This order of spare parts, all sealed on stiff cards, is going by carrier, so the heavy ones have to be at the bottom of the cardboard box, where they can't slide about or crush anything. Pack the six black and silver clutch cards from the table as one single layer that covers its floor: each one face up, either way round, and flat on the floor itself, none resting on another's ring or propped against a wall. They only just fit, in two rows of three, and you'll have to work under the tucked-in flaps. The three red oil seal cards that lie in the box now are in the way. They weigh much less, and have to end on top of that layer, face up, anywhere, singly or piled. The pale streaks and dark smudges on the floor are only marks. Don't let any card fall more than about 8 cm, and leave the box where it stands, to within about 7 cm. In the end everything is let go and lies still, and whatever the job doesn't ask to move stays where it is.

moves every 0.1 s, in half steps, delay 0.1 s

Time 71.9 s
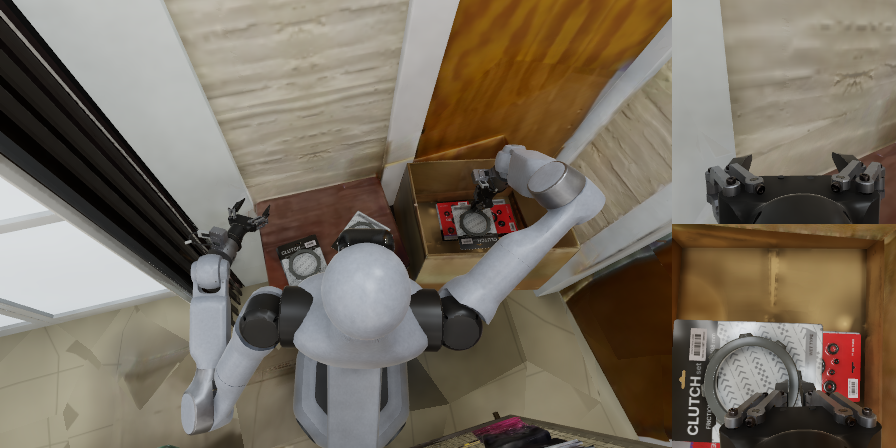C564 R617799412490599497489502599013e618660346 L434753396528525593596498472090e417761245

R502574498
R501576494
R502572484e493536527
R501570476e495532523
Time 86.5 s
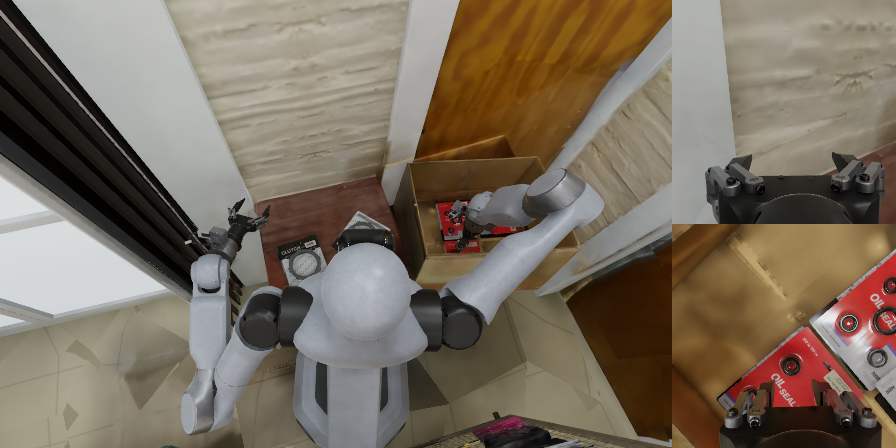C564 R612821389501600498560501580042e621663345 L434753396528525593596498472090e417761245

R498382502
R496384500
R488384501
R482386502e444422450
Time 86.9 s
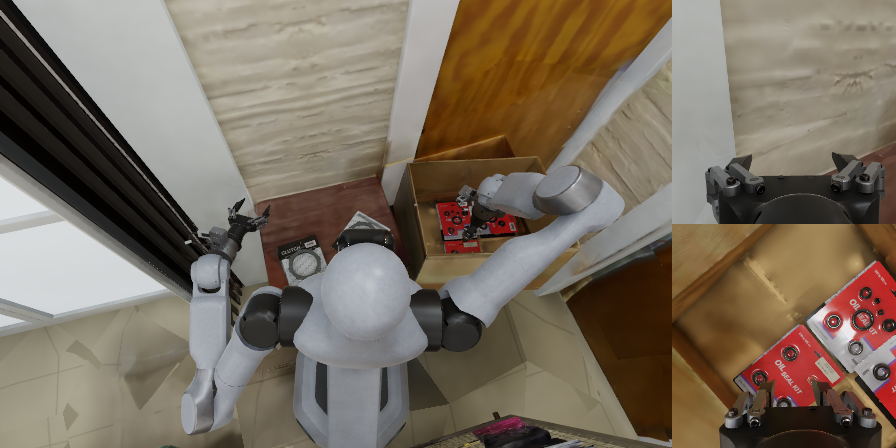C564 R611797389500600498560501580042e614646334 L434753396528525593596498472090e417761245

R468390504e430424458
R460392505
R444406507
R431418510
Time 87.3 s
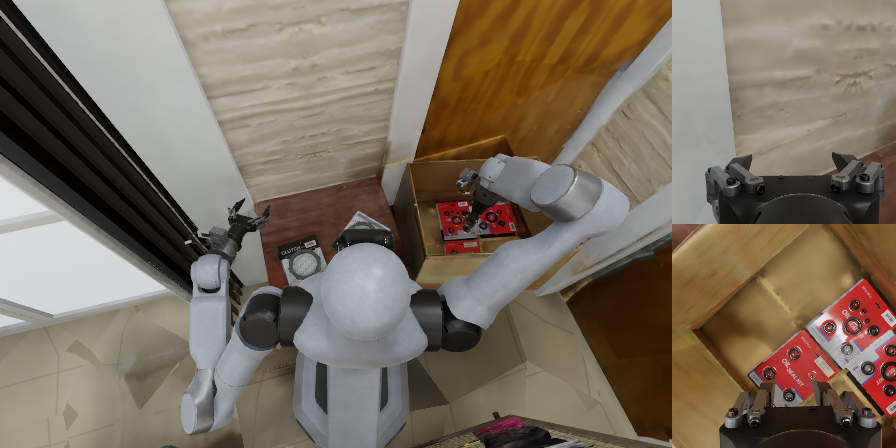C564 R604776390501600498560501580042e602632325 L434753396528525593596498472090e417761245

R428442507500494500500e422462489
R434460506500494500500e423468499
R438476503500494500500
R434480506
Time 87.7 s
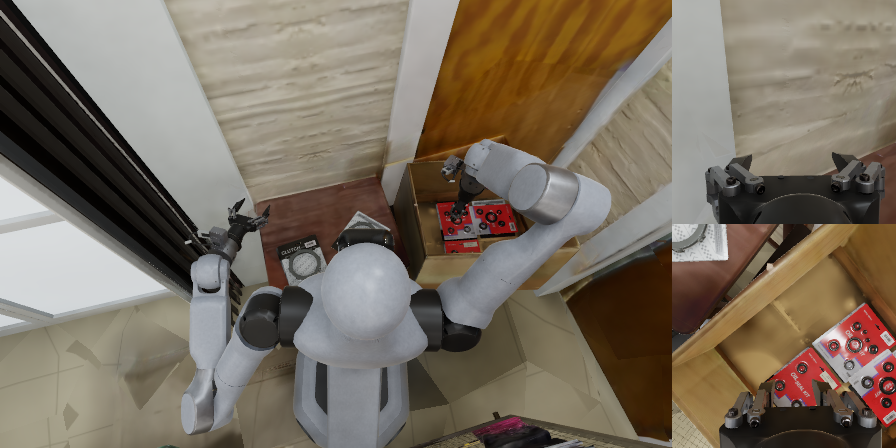C564 R591765392500600499558501582042e590625322 L434753396528525593596498472090e417761245

R430486506498494500500
R430490506498494500500
R430498506500494500500
R432502508500494500500
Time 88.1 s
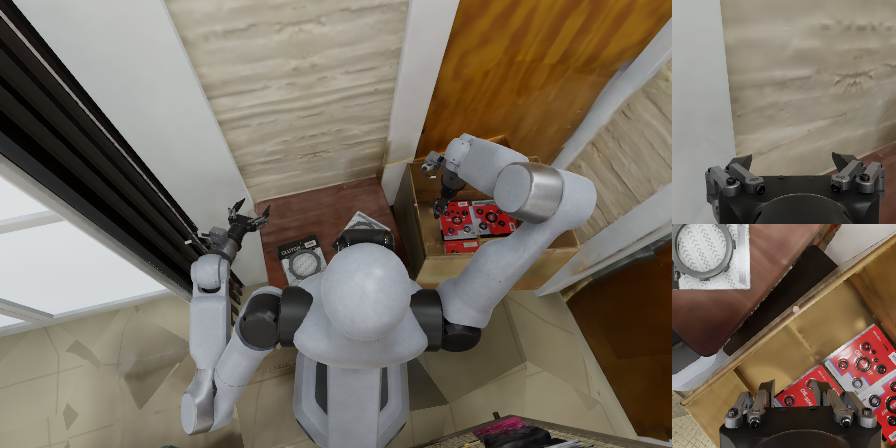C564 R577762393500600498555502583042e584624323 L434753396528525593596498472090e417761245

R430508504498494500500
R432510506500494500500
R432514508500492502500
R432518506498492502500
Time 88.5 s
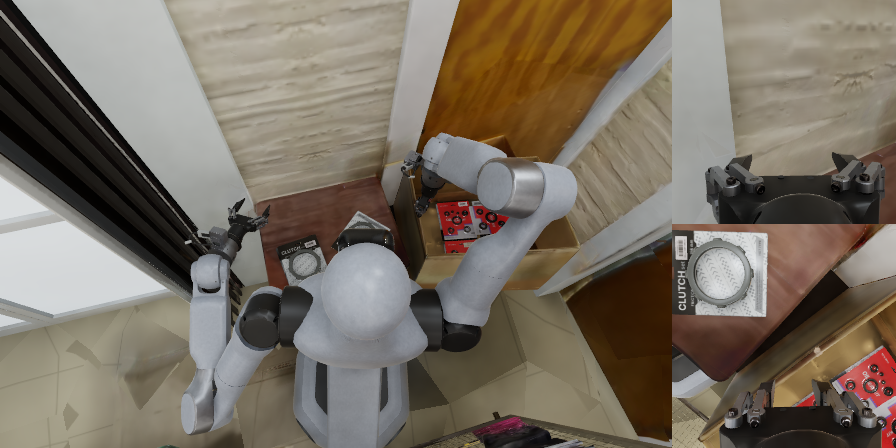C564 R562763394499600498552502585042e578624327 L434753396528525593596498472090e417761245

R434522508498494500500
R434524508500494500500
R436528508
R436530506500494500500e488520538
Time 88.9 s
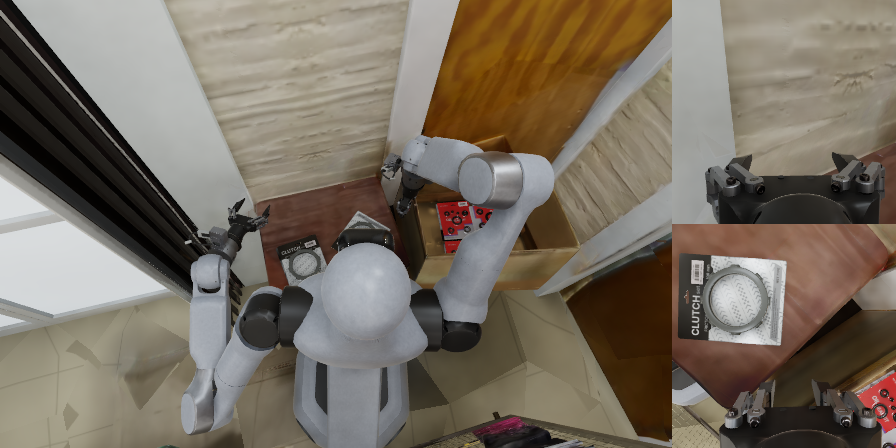C564 R549768396498600498549503587042e572626333 L434753396528525593596498472090e417761245

R438534507500494500500e493524541
R434534506498494502500
R440536505
R446536506500496500500
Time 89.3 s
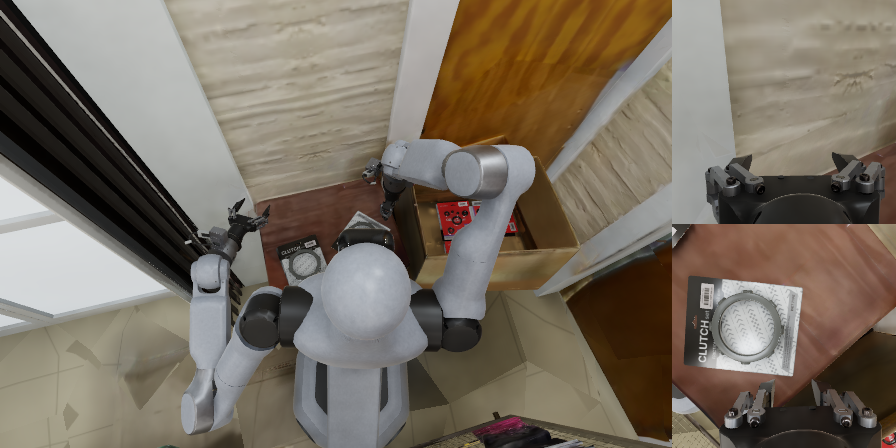C564 R536774397498600497546503589042e568630340 L434753396528525593596498472090e417761245

R466524504e504522530
R470520504e514522529
R470520506500498502500
R470520502
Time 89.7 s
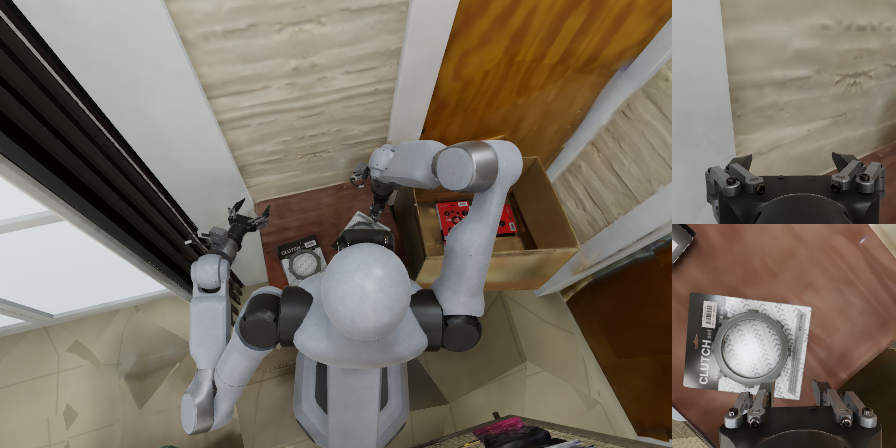C564 R529779398499600497544503590042e567634346 L434753396528525593596498472090e417761245

R480512502
R484510502e506512515
R486510504e510514515
R486510502
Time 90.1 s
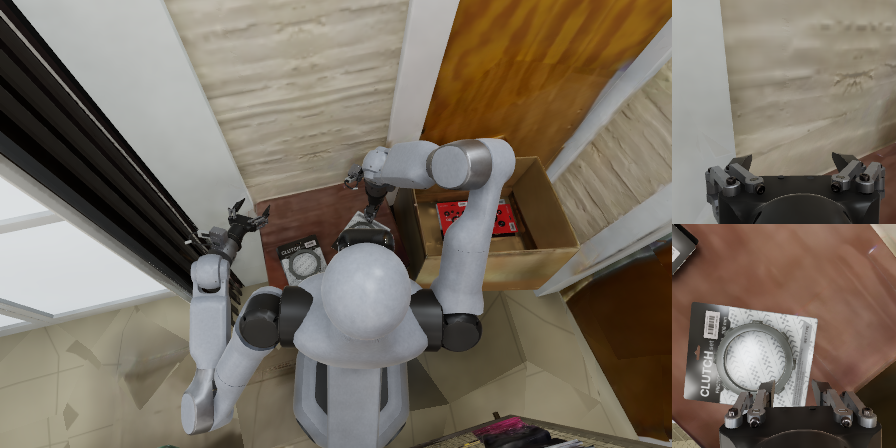C564 R525782398499600497544503590042e565637349 L434753396528525593596498472090e417761245

R486508502
R488510501
R488510501
R492506501
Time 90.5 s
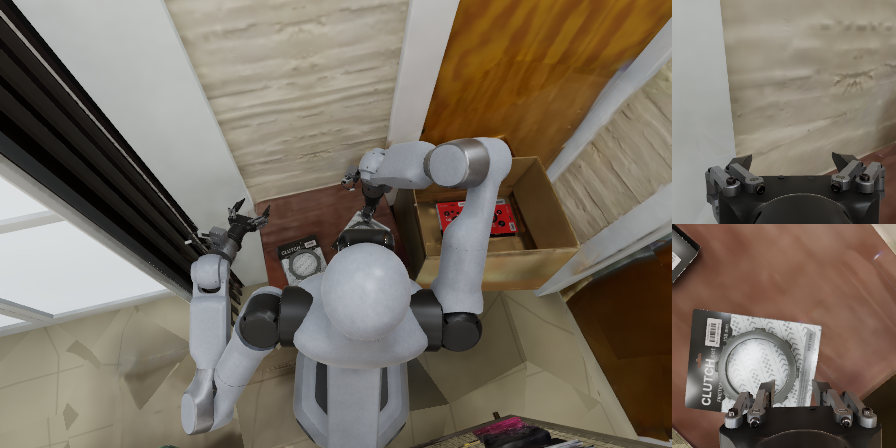C564 R523784398498600497544503590042e565638351 L434753396528525593596498472090e417761245

R494502501e511506507
R498502502e513506507
hold
hold
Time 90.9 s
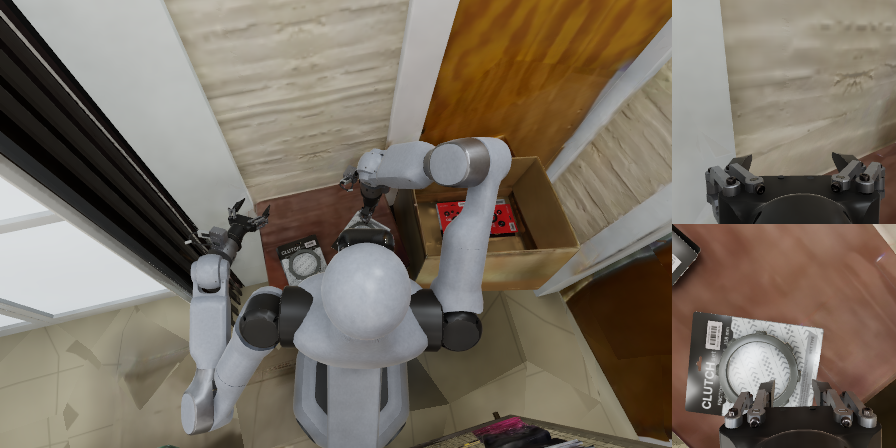C564 R522784398498600497544503590042e566640352 L434753396528525593596498472090e417761245

hold
R500516502498500502491
R502532502498500504491
R504536500498500504493
R504526498
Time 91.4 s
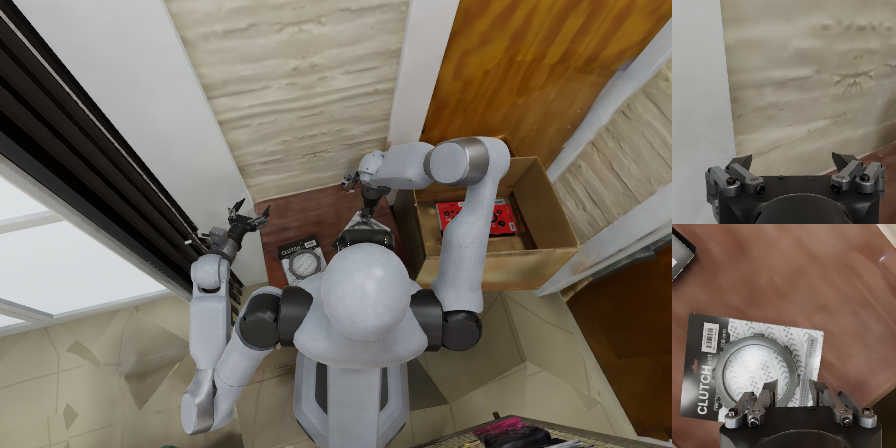C564 R522788399496600497543505590035e566642354 L434753396528525593596498472090e417761245

R503522496
R502518498e512516515
R502518496e514518514
R500516496
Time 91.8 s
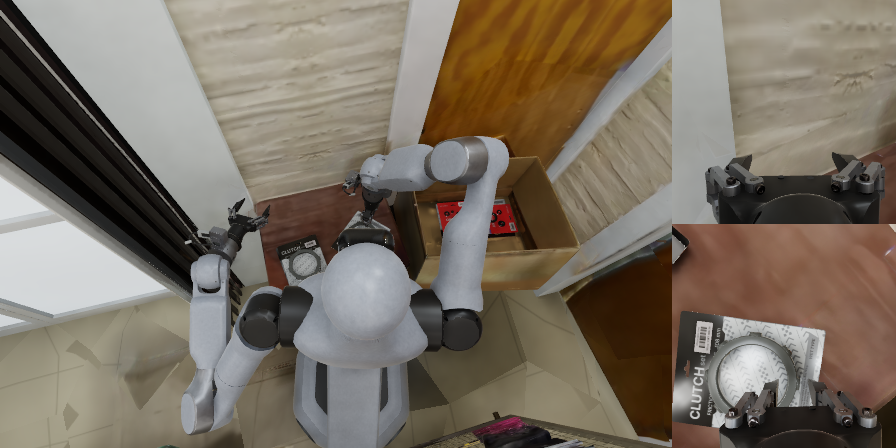C564 R522792399496600497543505590034e567645357 L434753396528525593596498472090e417761245

R500516498
R498516500
R500510500
R500504500
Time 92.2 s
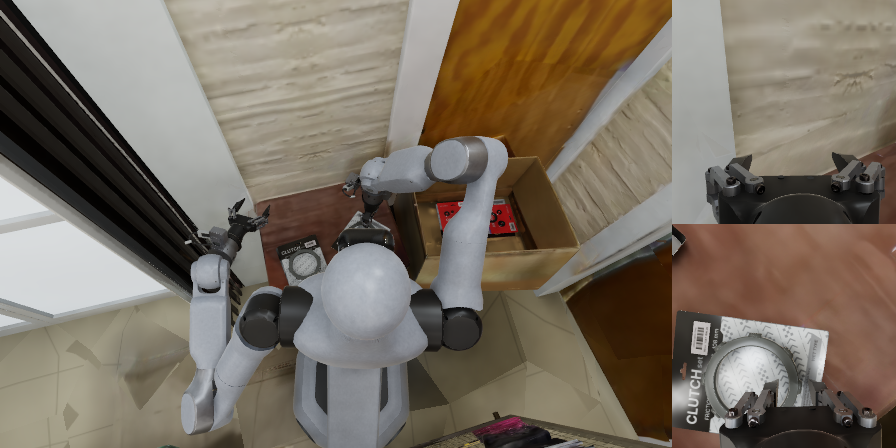C564 R522795398496600496543505590034e568647359 L434753396528525593596498472090e417761245

hold
hold
hold
R500502500500500500465
R500502500500500500465
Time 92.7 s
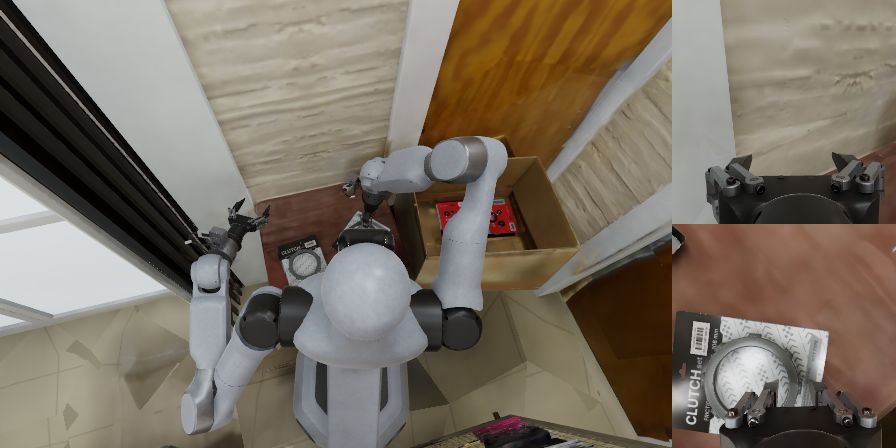C564 R522795399496600497543505590029e568647359 L434753396528525593596498472090e417761245

R500502496498500500476
R500500498500500500488
R500500498500500500488
R500500498500500500488
R500480498
R500460500
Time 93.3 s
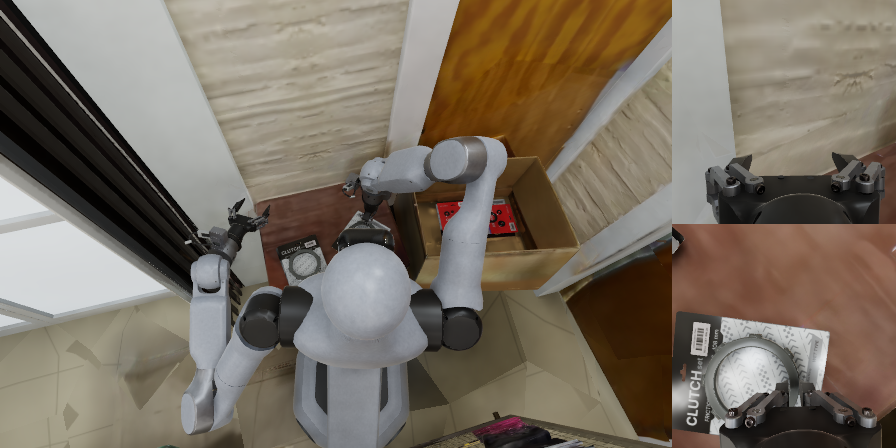C564 R522795398496600496543505590012e568646358 L434753396528525593596498472090e417761245

R500442504
R501436506
R500442504
R498450504
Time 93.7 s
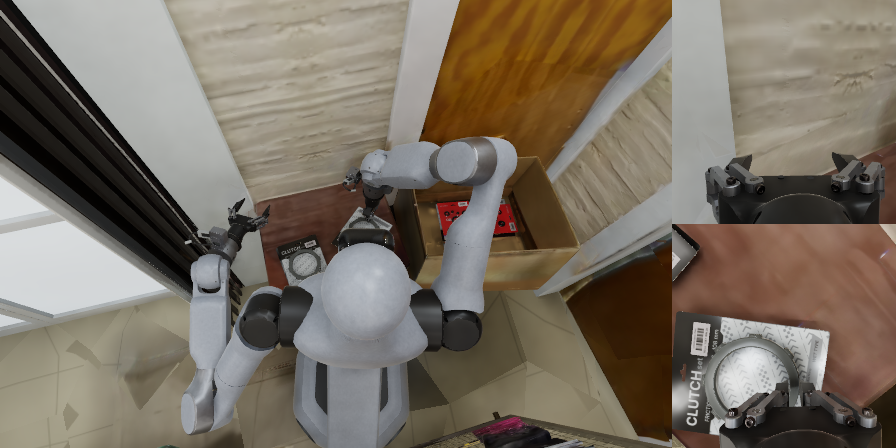C564 R522785398496600496543506590012e570641354 L434753396528525593596498472090e417761245

R498472502e492480481
R498488504e489488489
R502496502
R500496502
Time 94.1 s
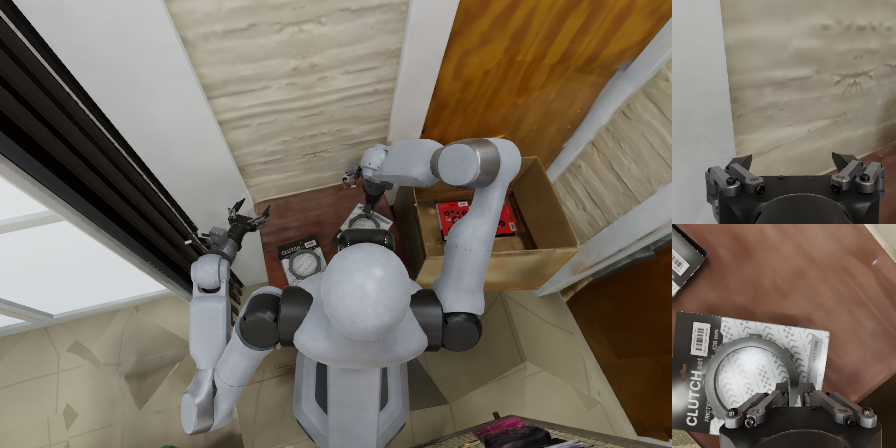C564 R522781398496600496543505590012e569638350 L434753396528525593596498472090e417761245

R498496502
R498496502
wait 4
R514474502
R529450505500498500490
R551424508502492500490
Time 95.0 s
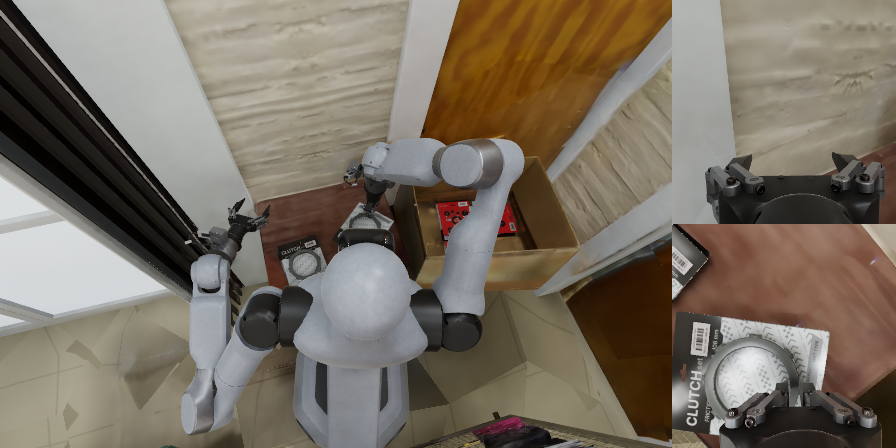C564 R524777398496600496543506590012e570636348 L434753396528525593596498472090e417761245

R563414506502488498490e516452432
R578414509502486498490e509452426
R588418512502484498490
R582438510502488498490
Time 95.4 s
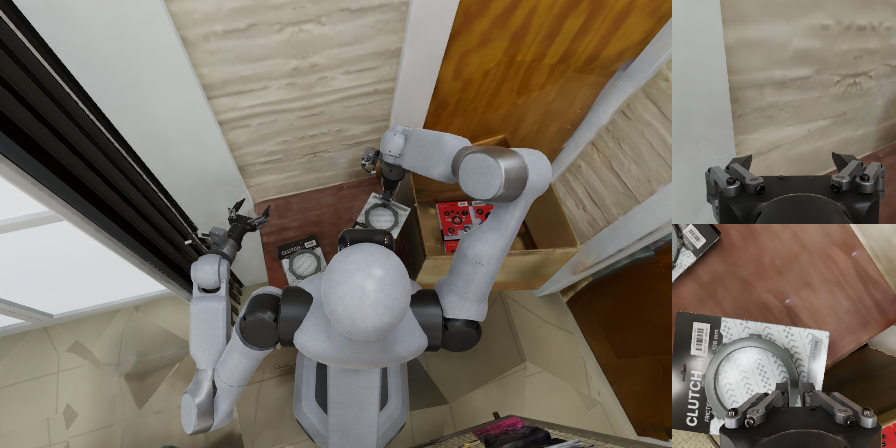C564 R537761399497600495533505594012e575628336 L434753396528525593596498472090e417761245

R568454512502490500490
R541476505500492500490
R545480509502492500490e508492481
R557478507502488500490e513492478
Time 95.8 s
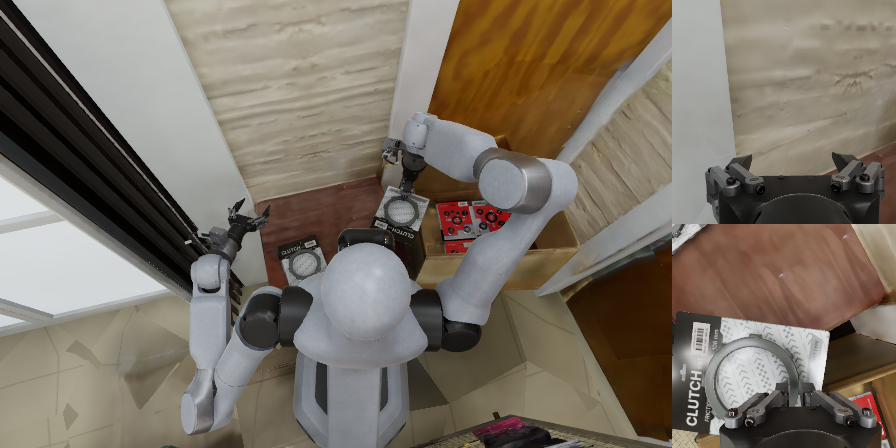C564 R548752400498600496525505597012e581626329 L434753396528525593596498472090e417761245

R574478509502490498490
R572482509502490498490
R572488509502488500490
R571492508500488500490e551512488
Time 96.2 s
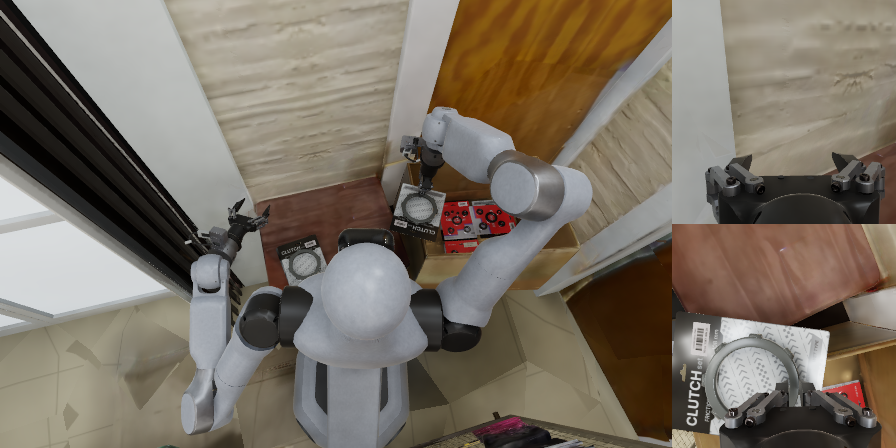C564 R562749401499600496516504599012e586625325 L434753396528525593596498472090e417761245

R573496507500488500490e551514492
R570500510502488500490
R573500507502488498490
R573498507500488498490
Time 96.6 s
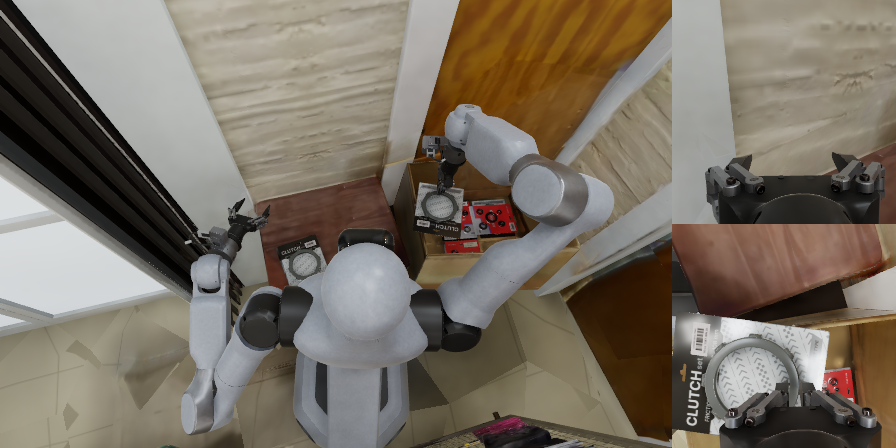C564 R576748402500600497506503600012e594627323 L434753396528525593596498472090e417761245

R574498509500488500490
R574500509502488500490
R573502507502490500490
R573500507500490500490
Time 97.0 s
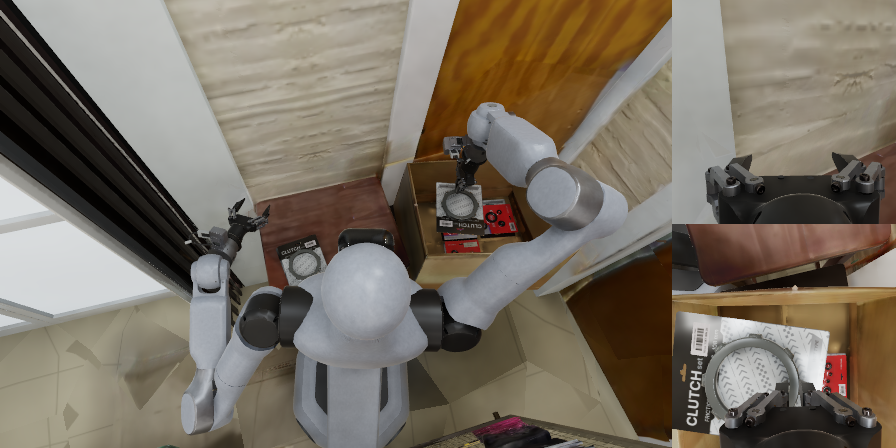C564 R590748403501600497496503600012e600630322 L434753396528525593596498472090e417761245

R573500507500490498490
R574500509502490498490
R573502507500490500490
R575502507500492500490e515510504
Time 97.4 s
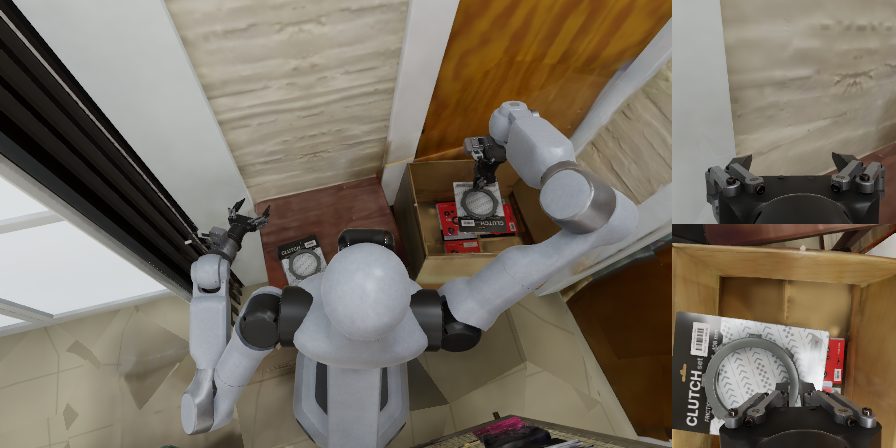C564 R604748404502600498487502599012e606632321 L434753396528525593596498472090e417761245

R575502507500494498490e509508505
R577502507502494498490
R575502507502494500490
R577504507
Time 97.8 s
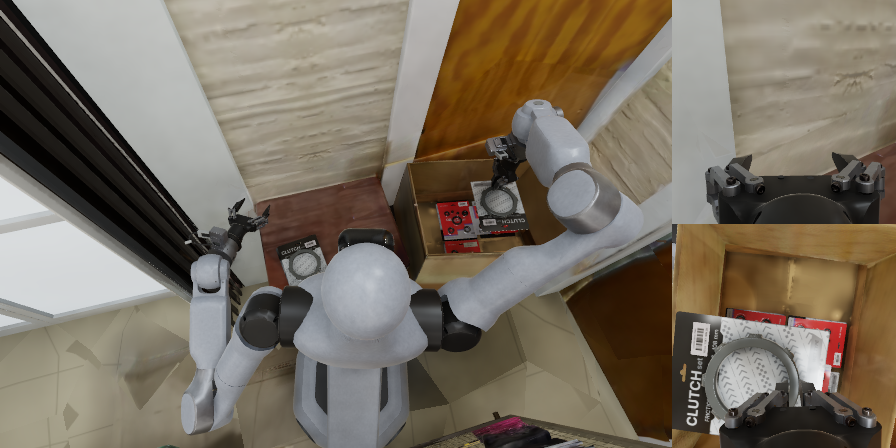C564 R619748405503600498481502598012e609634321 L434753396528525593596498472090e417761245

R576502509e510514517
R577502507e506514519
R577504507
R577510507
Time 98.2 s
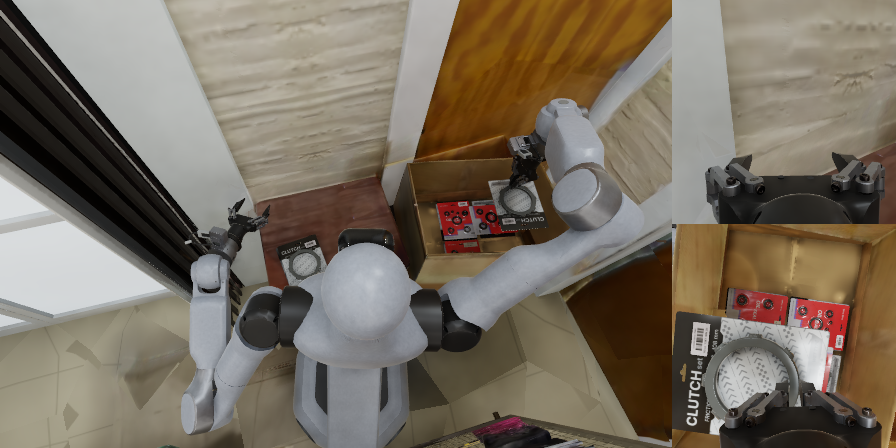C564 R633748406502600499480502598012e613638323 L434753396528525593596498472090e417761245

R567528506
R559544505
R539560503
R524570499
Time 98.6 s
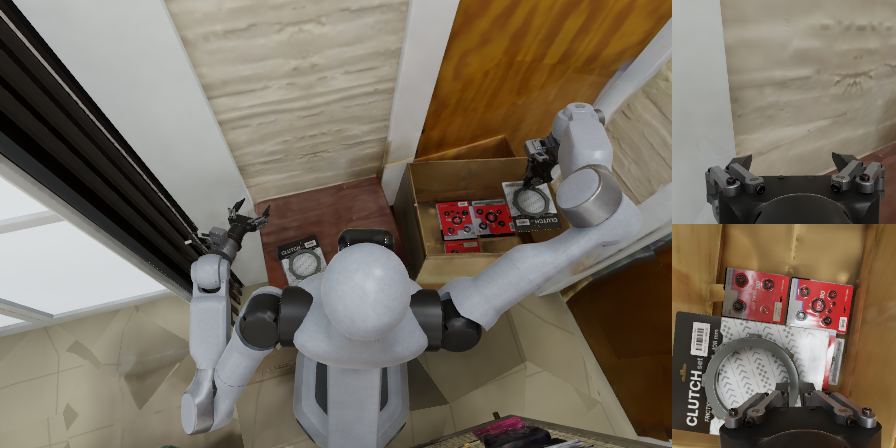C564 R645754407503600499480502598012e617643327 L434753396528525593596498472090e417761245

R508574499
R503578496
R499578494
R499578494
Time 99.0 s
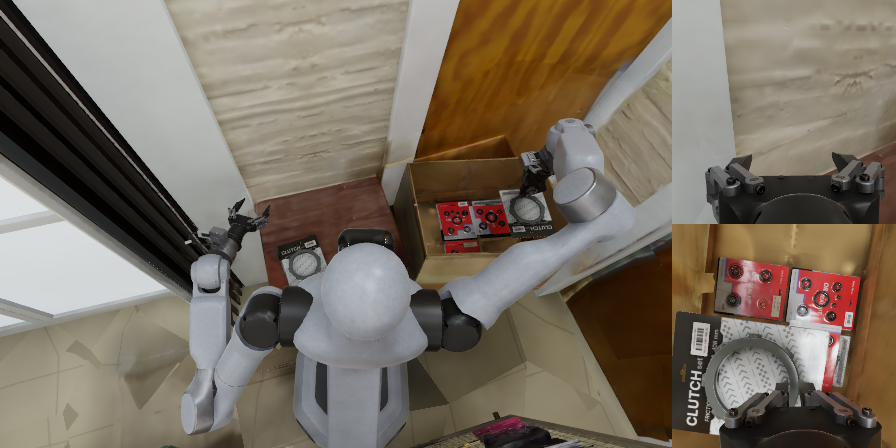C564 R648768408503600499481501598012e620648331 L434753396528525593596498472090e417761245

R498578496
R500578496
R499576494
R499576494
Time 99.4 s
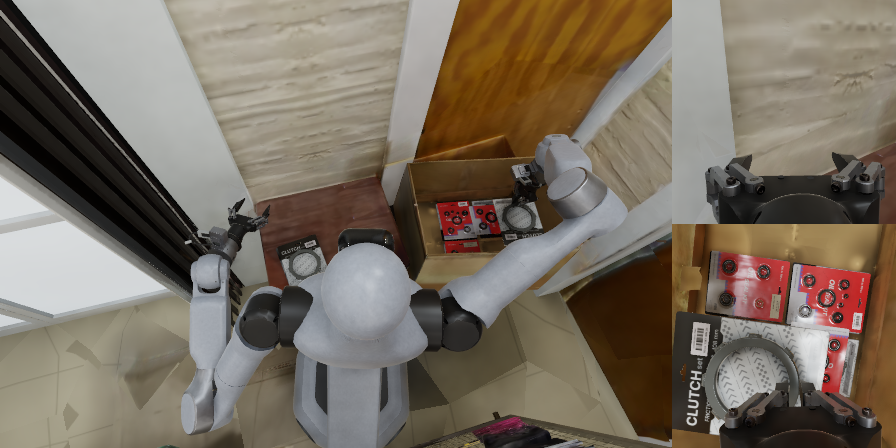C564 R648783408503600499481501598012e621654336 L434753396528525593596498472090e417761245

R500578496
R500578496
R504576498
R504574498
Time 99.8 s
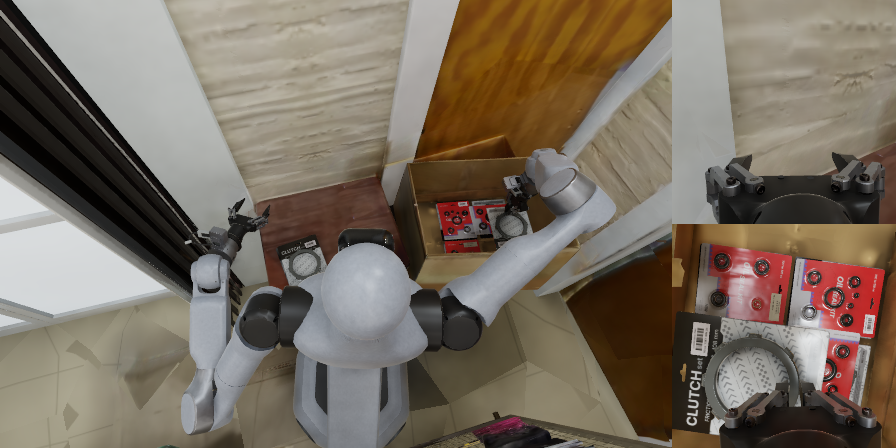C564 R647797408503600499480502598012e622661342 L434753396528525593596498472090e417761245

R503574496
R503576494
R508574487
R514572480
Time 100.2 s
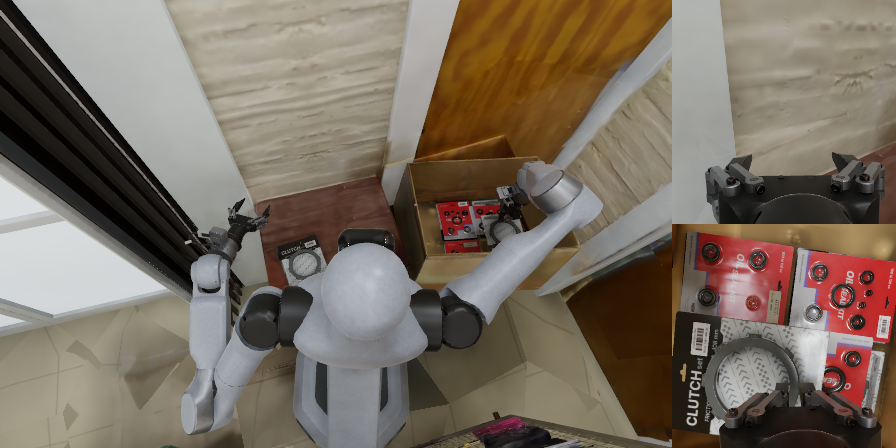C564 R647812407503600499480501598012e623670347 L434753396528525593596498472090e417761245

R522566469
R526562463
R529556454
R529548454
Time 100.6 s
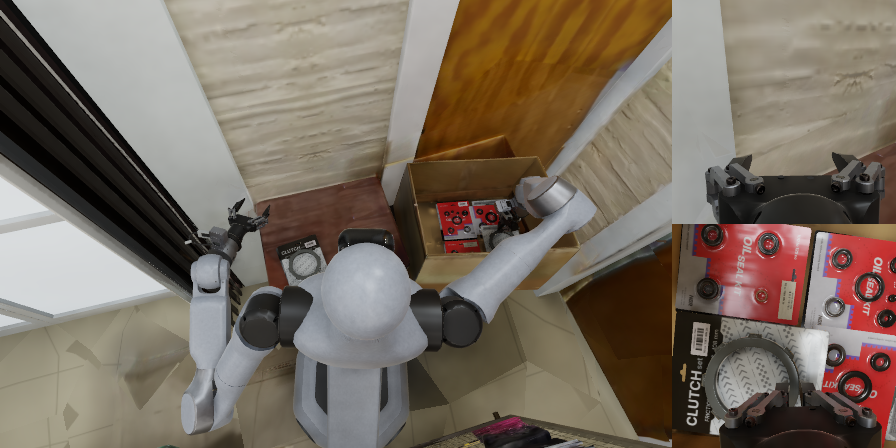C564 R651824402503600499480501598012e625677348 L434753396528525593596498472090e417761245

R520532465
R513530476
R508532483
R510532481
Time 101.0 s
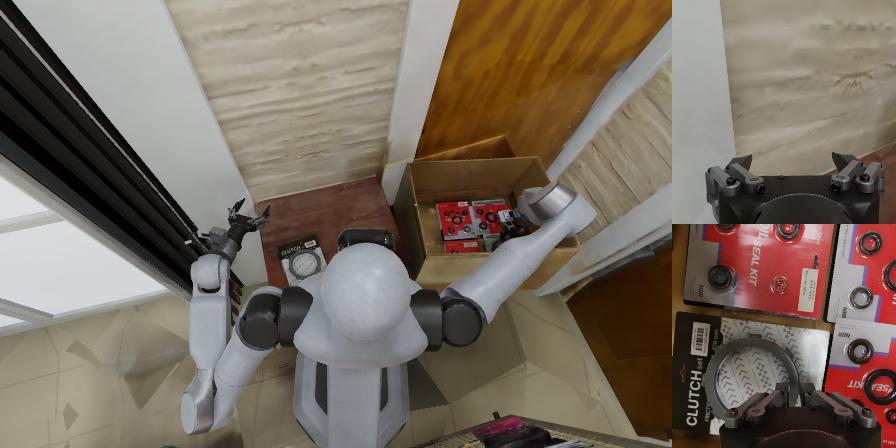C564 R654831396503600499481502598012e627681348 L434753396528525593596498472090e417761245

R509520489
R507516495
R504518498
R503518494
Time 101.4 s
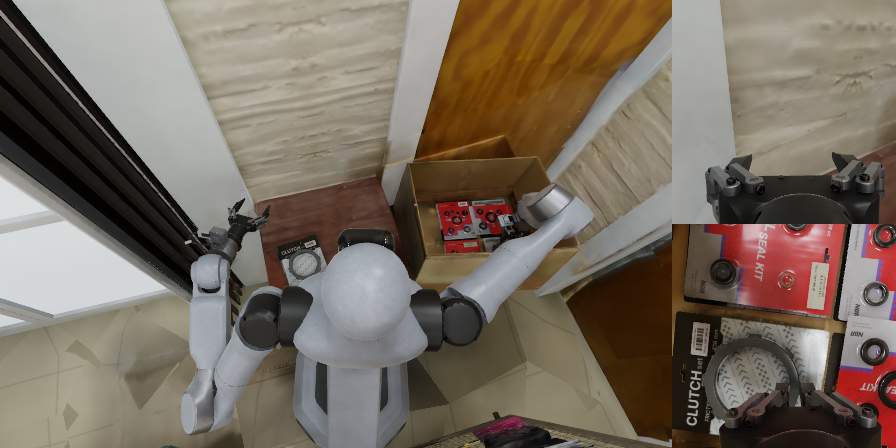C564 R655835394503600499481502598012e628684348 L434753396528525593596498472090e417761245

R503518496
R504516500
R502518498
R500512500
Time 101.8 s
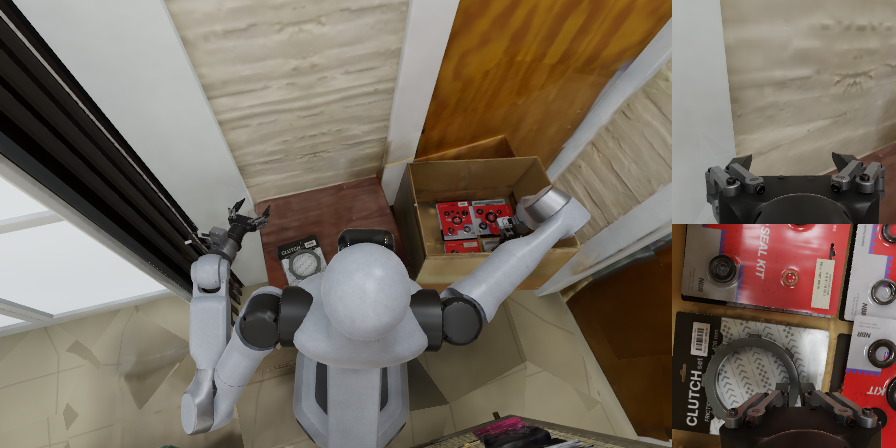C564 R656838394503600499481502598012e628686349 L434753396528525593596498472090e417761245

R500506500
hold
hold
hold
R500502500500498500522
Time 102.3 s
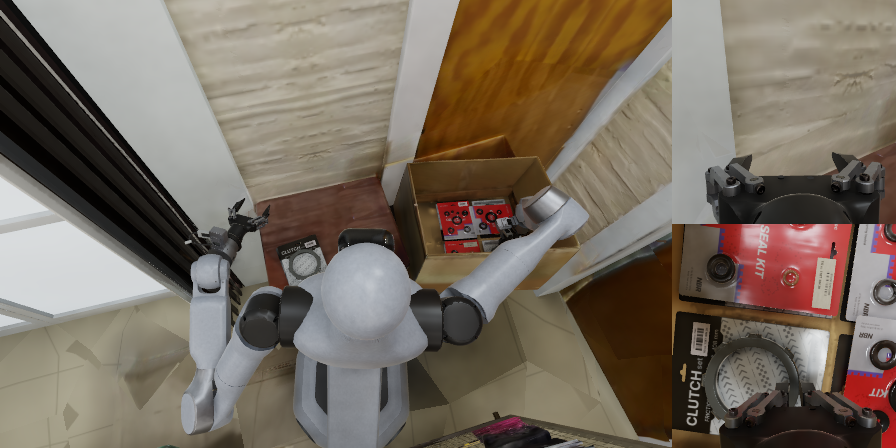C564 R656839394503600499481502598012e628687349 L434753396528525593596498472090e417761245

R500500500500498500522
R502498500500500500519
R500498498500500500506
R500470498
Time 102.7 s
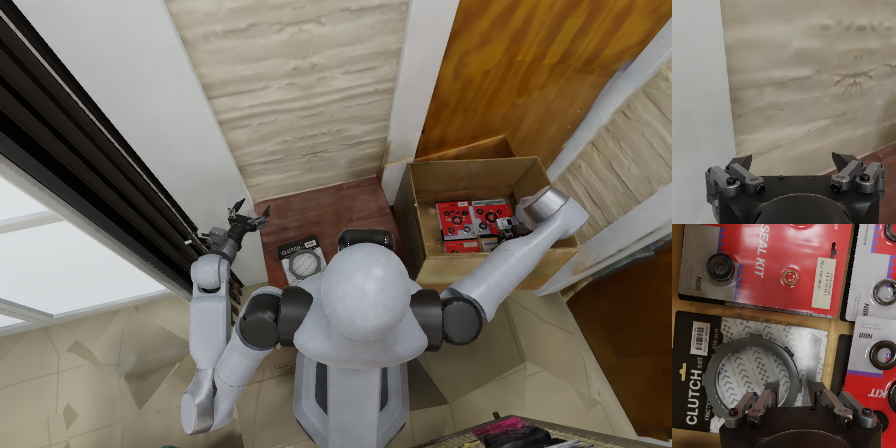C564 R656839394503600499480502598032e628686349 L434753396528525593596498472090e417761245

R500444498
R498412500
R494394497
R486384502
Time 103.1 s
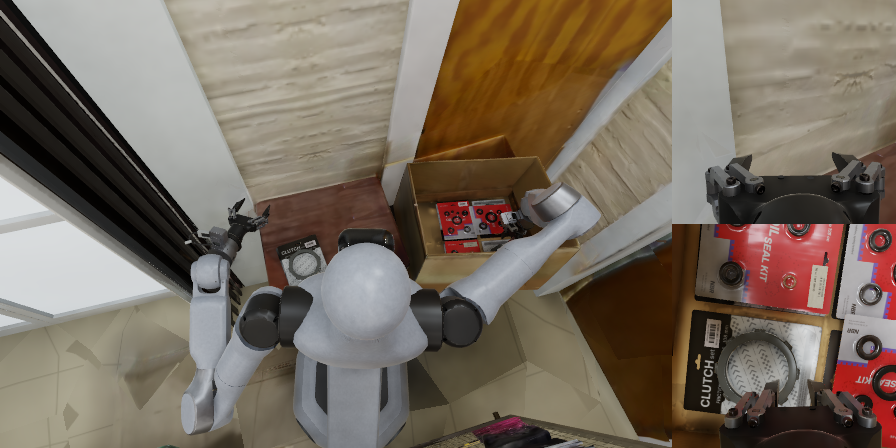C564 R656826394503600499480502598033e628677345 L434753396528525593596498472090e417761245

R480384500
R474382501
R472382503
R470384504e469424461
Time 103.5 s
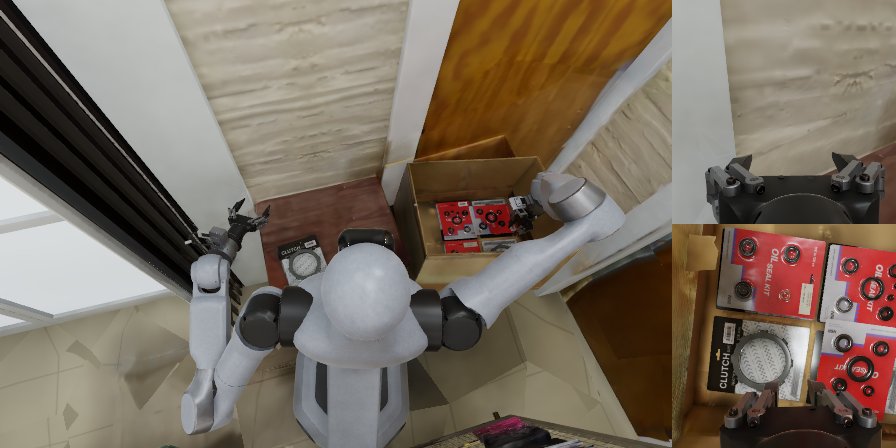C564 R652802395503600499480502598032e626660336 L434753396528525593596498472090e417761245

R470384504e467430462
R466386500
R458390499
R437404496
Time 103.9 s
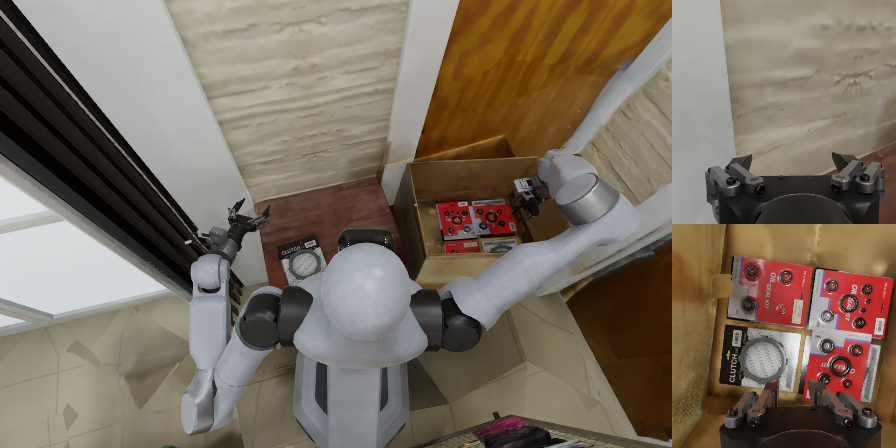C564 R646779396503600499481502598032e619646328 L434753396528525593596498472090e417761245

R425418495
R424446489
R428466489
R428482485
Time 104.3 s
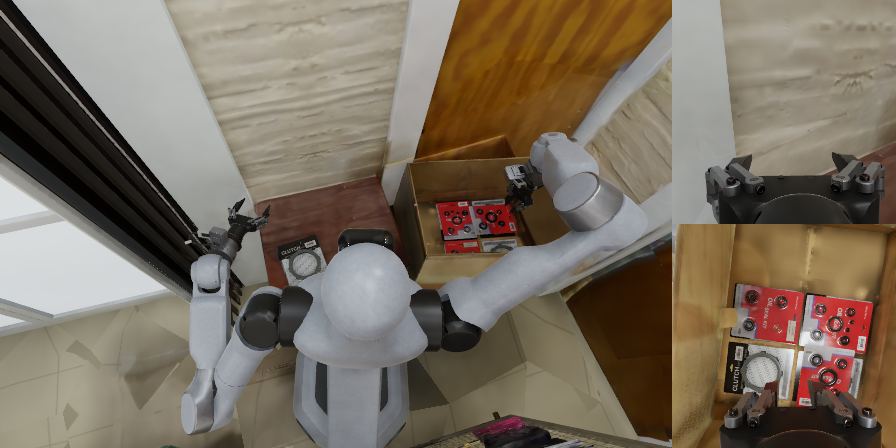C564 R632764395503600499481501598033e612636321 L434753396528525593596498472090e417761245

R426486487
R426494487
R426498485
R424502485
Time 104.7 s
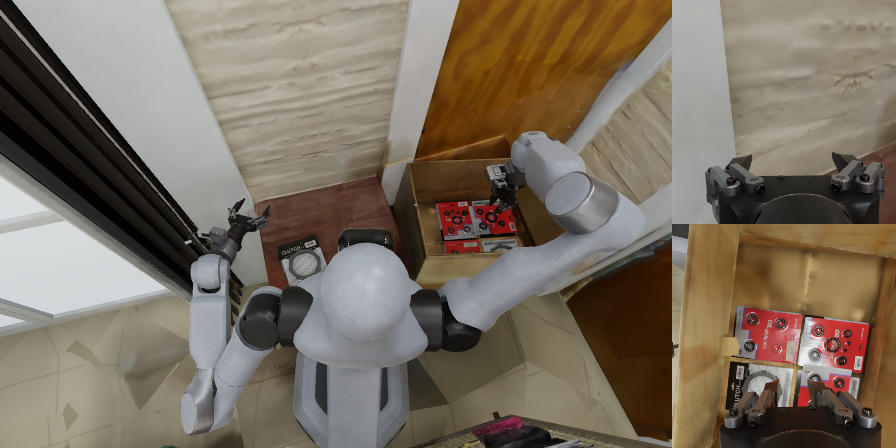C564 R618762393503600499481502598033e606631319 L434753396528525593596498472090e417761245

R424502487
R426502487
R426500487
R426500485496496502500
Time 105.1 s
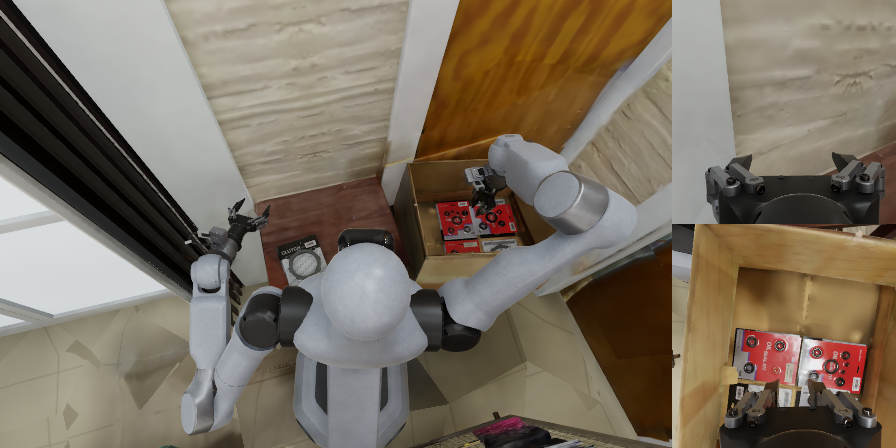C564 R603762391503600499481502598032e601628318 L434753396528525593596498472090e417761245

R426500485497494506500
R428502485497494506500
R426502485497494506500
R426500487497494506500
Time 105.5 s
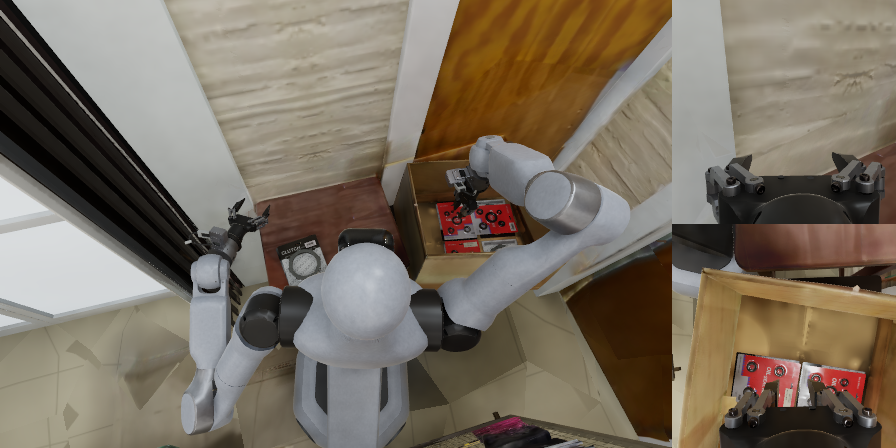C564 R588761389499600497478503597033e597627319 L434753396528525593596498472090e417761245

R428502487495494507500
R428504485495492509500
R428504485495492509500
R428506485495492509500
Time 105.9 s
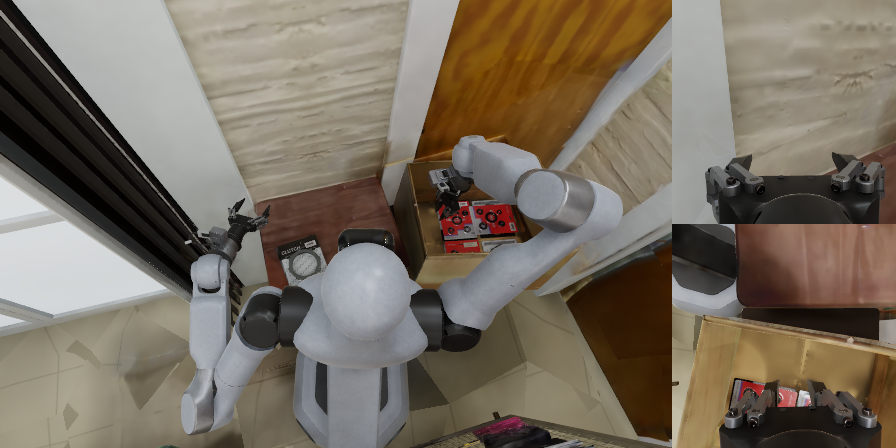C564 R573761387493600495474503596033e594626320 L434753396528525593596498472090e417761245

R428506485495492509500
R427508483495492509500
R428508485495492509500e504510520
R428510485493492509500e507512525
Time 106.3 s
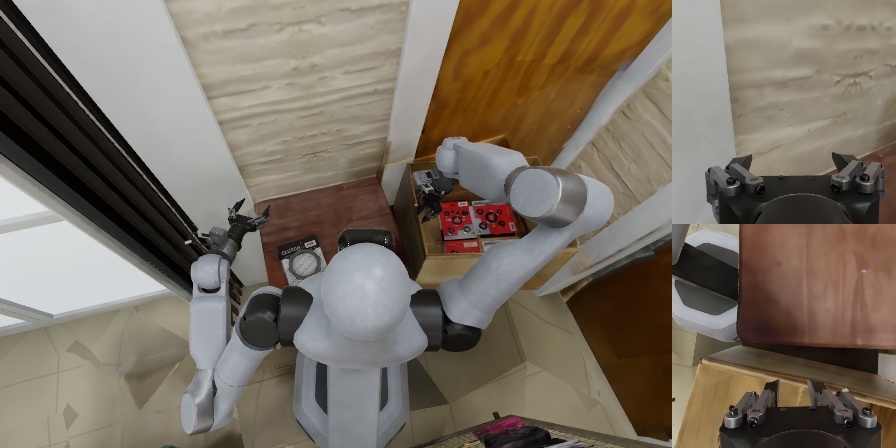C564 R558762384488599492469504595033e592627323 L434753396528525593596498472090e417761245

R428510485493492511500
R430510488495492511500
R428510489495492511500
R428512489495492511500
